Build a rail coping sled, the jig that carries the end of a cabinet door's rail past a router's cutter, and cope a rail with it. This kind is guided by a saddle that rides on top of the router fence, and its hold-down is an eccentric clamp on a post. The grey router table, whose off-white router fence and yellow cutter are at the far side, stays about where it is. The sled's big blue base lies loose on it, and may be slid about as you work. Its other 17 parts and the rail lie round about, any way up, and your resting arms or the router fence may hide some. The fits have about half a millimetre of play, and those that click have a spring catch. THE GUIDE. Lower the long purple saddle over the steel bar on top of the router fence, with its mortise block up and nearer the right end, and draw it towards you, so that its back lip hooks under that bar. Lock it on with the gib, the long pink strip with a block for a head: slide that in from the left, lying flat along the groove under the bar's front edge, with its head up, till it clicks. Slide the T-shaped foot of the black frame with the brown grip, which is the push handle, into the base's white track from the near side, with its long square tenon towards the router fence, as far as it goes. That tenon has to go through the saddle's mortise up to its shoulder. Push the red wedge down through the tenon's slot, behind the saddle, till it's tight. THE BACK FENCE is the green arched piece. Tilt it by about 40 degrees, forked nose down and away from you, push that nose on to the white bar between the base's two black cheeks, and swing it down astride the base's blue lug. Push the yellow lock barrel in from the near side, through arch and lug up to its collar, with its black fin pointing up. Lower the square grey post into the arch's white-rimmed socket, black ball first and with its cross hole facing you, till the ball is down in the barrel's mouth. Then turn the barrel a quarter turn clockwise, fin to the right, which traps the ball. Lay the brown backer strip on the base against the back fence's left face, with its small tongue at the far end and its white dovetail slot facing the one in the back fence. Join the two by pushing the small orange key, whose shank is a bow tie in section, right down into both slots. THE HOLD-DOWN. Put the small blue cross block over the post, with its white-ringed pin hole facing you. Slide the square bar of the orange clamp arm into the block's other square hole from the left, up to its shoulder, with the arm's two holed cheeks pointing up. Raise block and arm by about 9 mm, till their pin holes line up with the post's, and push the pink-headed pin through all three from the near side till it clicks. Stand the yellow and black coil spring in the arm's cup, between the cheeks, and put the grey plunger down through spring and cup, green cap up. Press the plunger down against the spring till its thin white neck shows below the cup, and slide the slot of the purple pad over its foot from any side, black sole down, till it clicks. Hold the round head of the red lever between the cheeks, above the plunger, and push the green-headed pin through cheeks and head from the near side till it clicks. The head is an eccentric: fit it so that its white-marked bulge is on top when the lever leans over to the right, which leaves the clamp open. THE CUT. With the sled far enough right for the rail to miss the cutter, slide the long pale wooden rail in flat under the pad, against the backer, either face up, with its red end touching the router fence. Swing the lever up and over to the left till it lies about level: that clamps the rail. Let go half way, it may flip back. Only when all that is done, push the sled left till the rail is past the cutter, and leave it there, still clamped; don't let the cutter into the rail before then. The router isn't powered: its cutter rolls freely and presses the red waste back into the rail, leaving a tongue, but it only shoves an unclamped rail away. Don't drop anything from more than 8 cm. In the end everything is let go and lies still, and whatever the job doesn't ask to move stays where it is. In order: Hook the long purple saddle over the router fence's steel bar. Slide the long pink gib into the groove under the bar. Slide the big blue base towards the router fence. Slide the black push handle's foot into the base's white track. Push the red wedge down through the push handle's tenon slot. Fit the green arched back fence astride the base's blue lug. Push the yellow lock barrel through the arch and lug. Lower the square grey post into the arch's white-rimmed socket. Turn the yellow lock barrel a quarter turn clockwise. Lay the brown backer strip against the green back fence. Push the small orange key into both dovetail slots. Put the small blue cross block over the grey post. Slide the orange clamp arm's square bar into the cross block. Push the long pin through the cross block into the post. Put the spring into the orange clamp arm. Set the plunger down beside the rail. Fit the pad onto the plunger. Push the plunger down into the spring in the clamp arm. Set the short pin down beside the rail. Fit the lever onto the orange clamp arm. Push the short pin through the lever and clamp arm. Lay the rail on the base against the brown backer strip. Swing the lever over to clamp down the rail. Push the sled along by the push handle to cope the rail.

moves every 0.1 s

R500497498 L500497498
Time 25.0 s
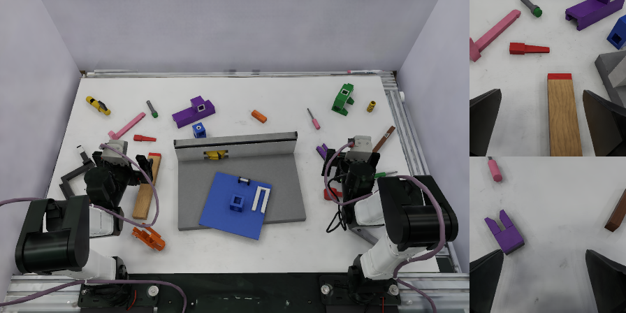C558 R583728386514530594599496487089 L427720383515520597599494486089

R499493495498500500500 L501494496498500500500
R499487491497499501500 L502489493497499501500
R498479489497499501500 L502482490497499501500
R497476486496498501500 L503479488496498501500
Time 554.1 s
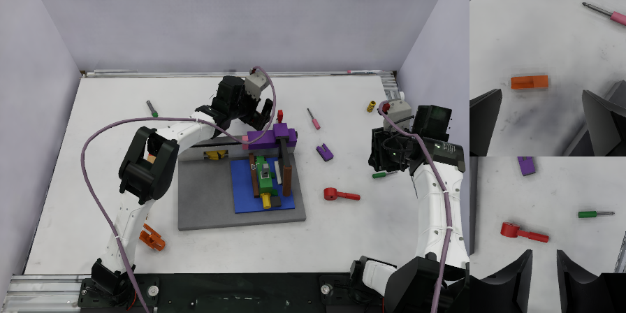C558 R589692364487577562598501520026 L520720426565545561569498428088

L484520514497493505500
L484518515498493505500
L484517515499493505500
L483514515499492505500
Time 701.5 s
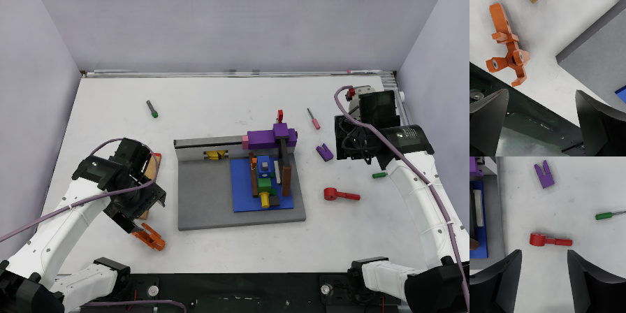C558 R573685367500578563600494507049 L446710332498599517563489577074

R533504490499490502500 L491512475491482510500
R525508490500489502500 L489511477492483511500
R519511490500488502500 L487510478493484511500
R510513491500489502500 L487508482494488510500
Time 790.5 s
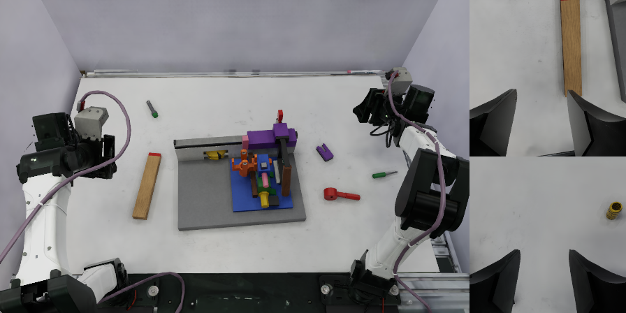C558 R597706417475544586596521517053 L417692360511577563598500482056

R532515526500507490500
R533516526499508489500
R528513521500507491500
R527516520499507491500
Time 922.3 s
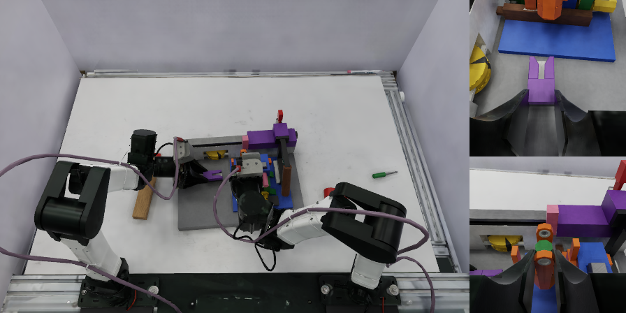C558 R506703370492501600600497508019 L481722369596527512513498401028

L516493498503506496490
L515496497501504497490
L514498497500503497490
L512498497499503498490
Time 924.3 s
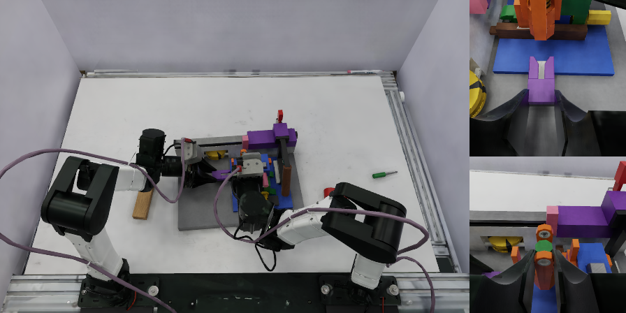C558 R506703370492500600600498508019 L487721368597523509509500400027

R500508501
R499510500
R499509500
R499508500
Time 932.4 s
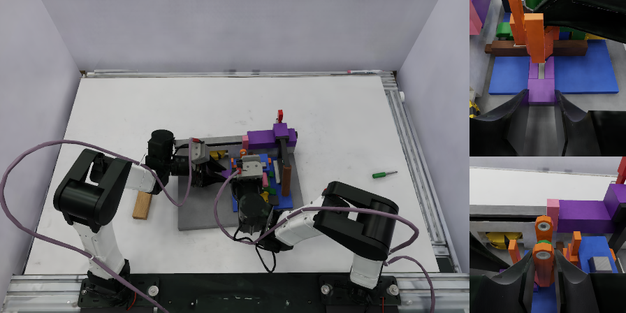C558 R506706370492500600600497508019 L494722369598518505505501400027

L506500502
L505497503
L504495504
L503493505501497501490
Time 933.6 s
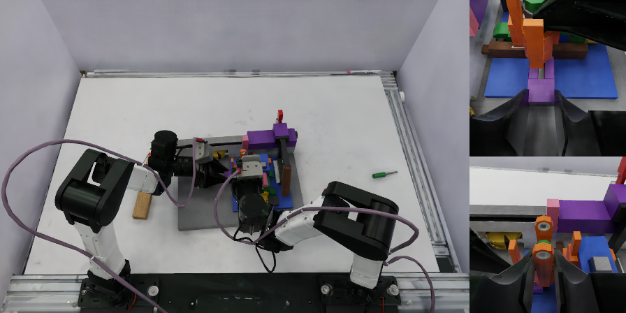C558 R506706370492500600600497508020 L496722369598519507507498400028

L513491504
L512491504
L513492504
L513493503
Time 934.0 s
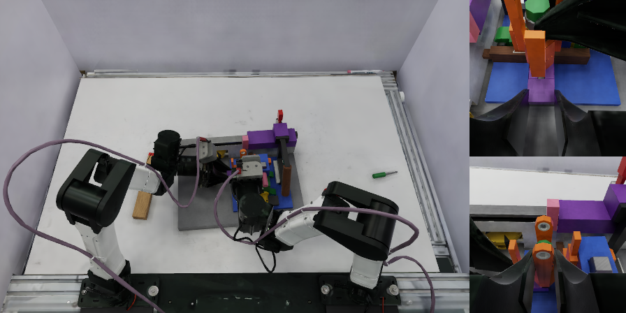C558 R506706370492500600600497508020 L498722369598520508509499400028

L514493503
L515494503
L516494503
L515494502
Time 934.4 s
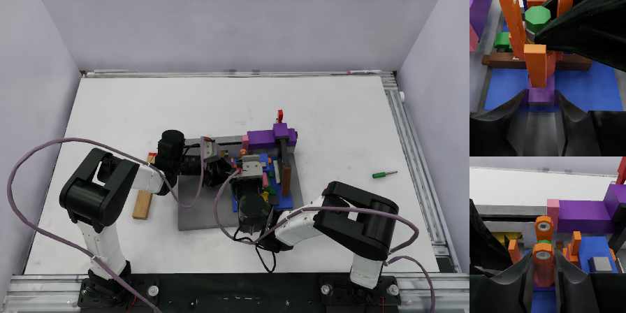C558 R506706370492500600600497508020 L500722370598520508509499400028

L512494502
L509494502
L507495502
L506495502
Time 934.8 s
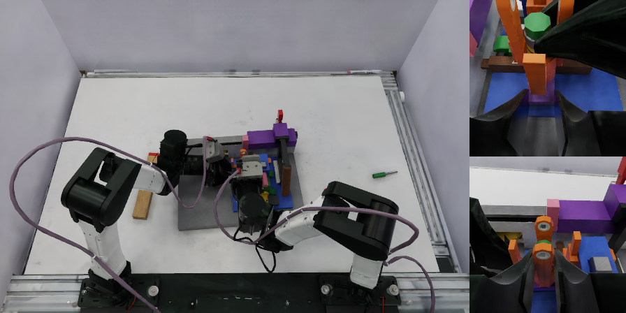C558 R506706370492500600600497508020 L502722370598520508509499400028

L506495502
L506495501
L506495502
L506495502
L506495501
L506495502
L505495501
L506495501
L506495502
L505495502
L505495502
L505495502
L506495502
L506495501
L505495502
L505495501
L505495501
L505495501
L505495501
L505495502
L505495502
L505496500
L505497499502502499490
L507495498503503498490
L509493498504504497490
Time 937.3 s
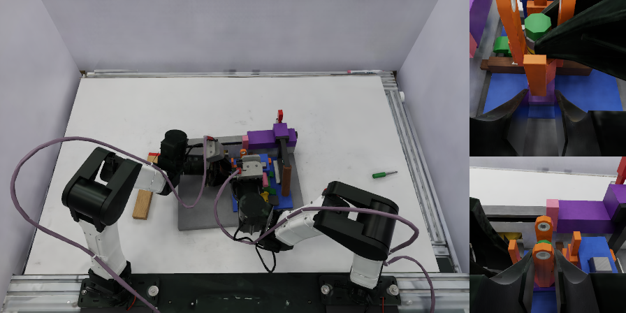C558 R506706370493500600600497507020 L502722370598520508509498400028

L509493498504504497490
L511491497505505497490
L513490497506505496490
L513490497506505496490
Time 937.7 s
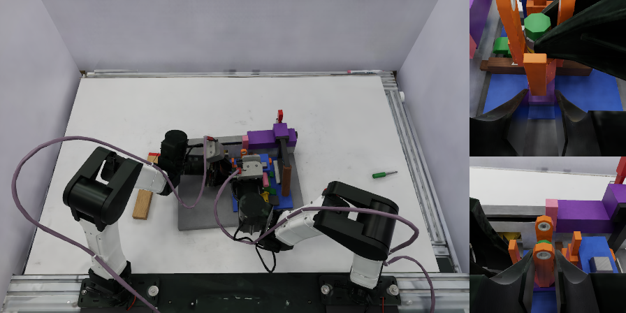C558 R506706370493501600600497507020 L502722370598519508508499400027

L513490497506505496490
L500500500500500500490
hold
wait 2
R502497501500501501490 L501500499500500500518
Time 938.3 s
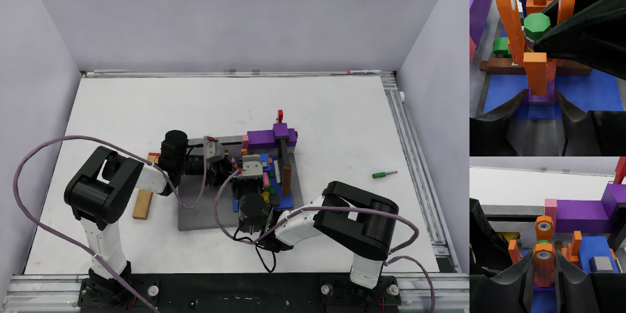C558 R506706371493501600600496507020 L503722370598519508508499400028

R505495501501503502490 L501500499500500500518
R505495501501503502514 L501500499500500500517
R505496501501503501511 L499500501
R505496501501503501510 L496500504
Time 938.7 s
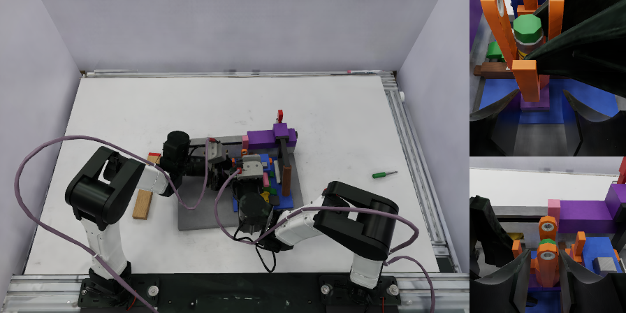C558 R505706370492500600600498508030 L504722368598518506506499400044

R507496501501504499500 L496501504
R509497501501505499500 L497501503
R509497501501505498500 L497501503
R509497501501505498500 L497501503
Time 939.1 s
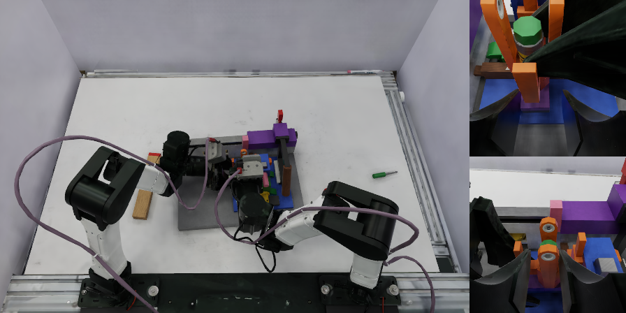C558 R505705370491500600600500509030 L504722368598518506506499400044

R510497501501506498500 L497501503
R509497501501505498500 L498501503
R510497501501505498500 L498501503
R509498492500505498500 L497501503
R509499484500505497500 L497501503
R510500478500505497500 L497501503
R512500473500505497500 L497501503
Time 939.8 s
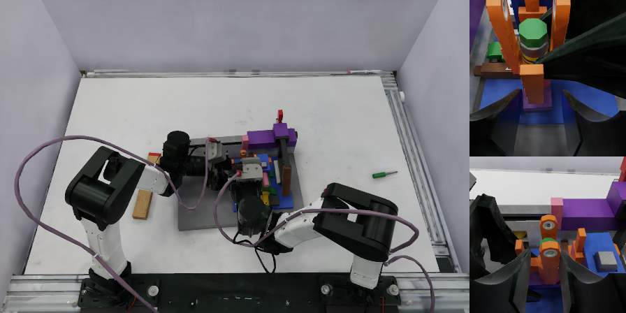C558 R505705368492500600600500508030 L504722368598518506506499400044

R513500473500504497500 L497501503
R513498476500504497500 L498501503
R513498482500504498500 L498501503
R515498486500506497500 L498501502
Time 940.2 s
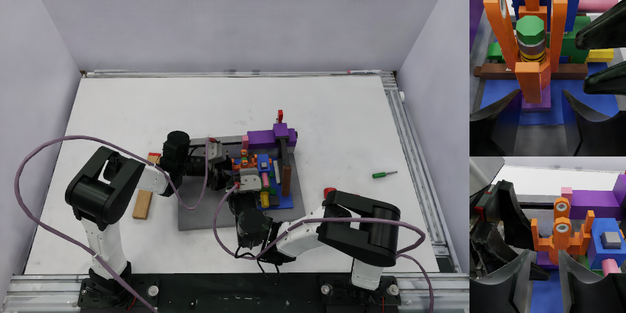C558 R502705361487500599599500513030 L504722368598518506506499400044

R520501493500508496500 L495502504499498501460
R521501496500509496500 L492504505498497501460
R521501497500508496500 L492504505498497501513
R521501497500508496500 L493504504498498501517
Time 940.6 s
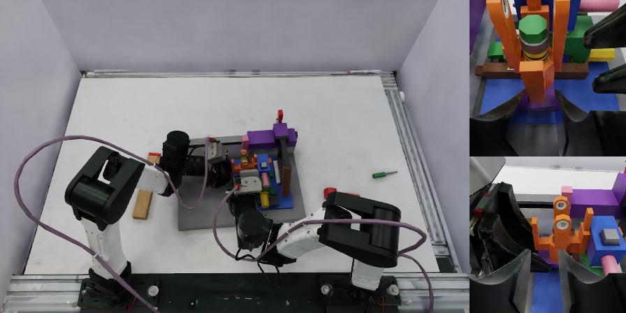C558 R502705360487500599599501513030 L504722369598518506507499400035

R520501497500508496500 L493504503498498501516
R520501498500508496500 L495504502
R520501498500508496500 L495504502
R519501498500508496500 L495504502
R519501498500508496500 L495504502
R520501498500508496500 L495504501
R520501498500508496500 L496504501
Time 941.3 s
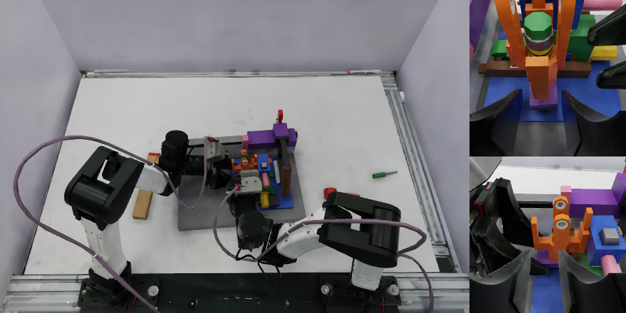C558 R502705360488500599599501512030 L503722369598518507507499400044

R519501498500508496500 L496504501
R519501498500508496500 L497503500
R519501497500507496500 L491497499
R519501498500507496500 L487492499
R519501498500507496500 L486491499
R519501498500507495500 L487485498
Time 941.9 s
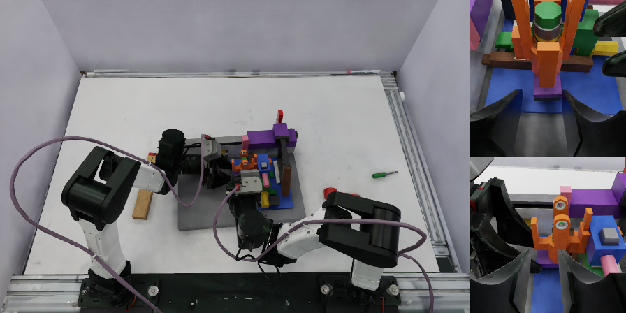C558 R503705360488500599599501512030 L500722370598519508509495400044

R519501498500507495500 L489482496
R519501498500507495500 L489483496
R519501497500507495500 L490487497502501500500
R519501497500507495500 L491489497
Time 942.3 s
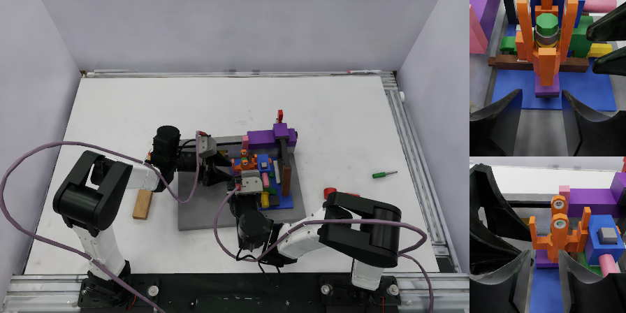C558 R503705360488500599599501512030 L498718370598519508509496400044

R517501498500507496500 L491490496
R515500498500506496500 L491489496
R514500498500506496500 L491487497
R514500498500506496500 L492488497
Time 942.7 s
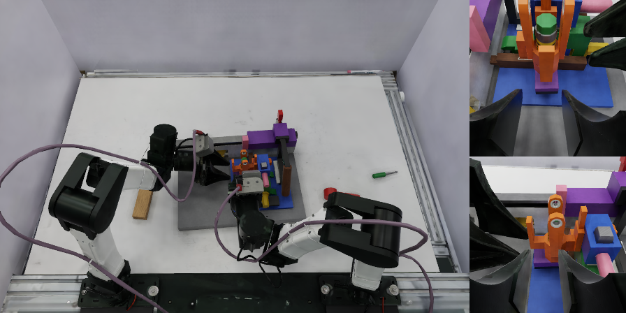C558 R504705360489500599599501511030 L496716370598519507508496400044

R514500498500506496500 L494491497
R514500498500506496500 L496493497
R514500499500506496500 L497493498
R513500498500506496500 L497493498
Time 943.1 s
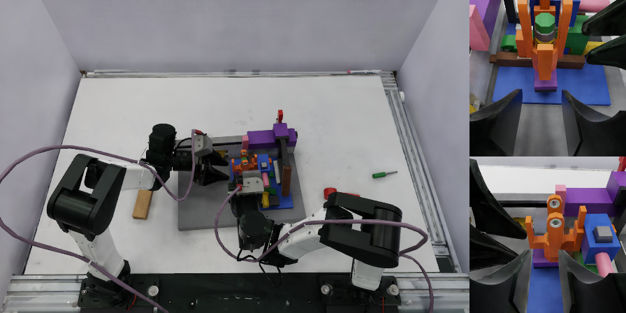C558 R504705360490500599599501510030 L496716369598519507508496400044

R513500498500505496500 L497493498
R513500498500505496500 L497493498
R513500499500505496500 L497492499
R513501499500505496500 L497492499
R513501499500505496500 L497492499
R513501499500505496500 L497492499
R513501499500505496500 L497492499
R513501499500505496500 L498493499
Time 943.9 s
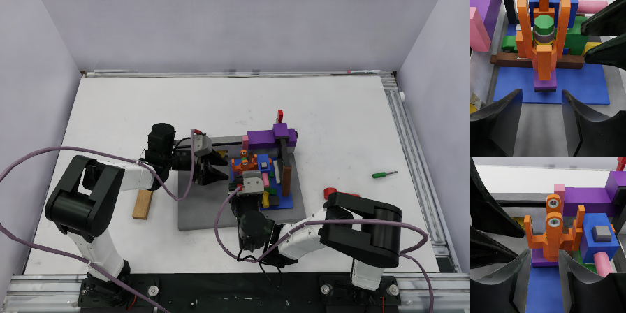C558 R505705360490500600600500510030 L495715369598519507508497400044

R512500499500505497500 L498496499
R509499499500504498500
R505499499 L499503499
R503500499 L500503499
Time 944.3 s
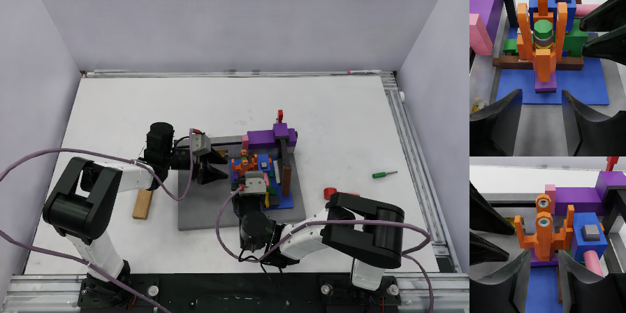C558 R507705360494500600600499506030 L495714369598518507508498400044

R502501499 L500502499
L500502499
L500502499
L500502499
L500502499
L500502499
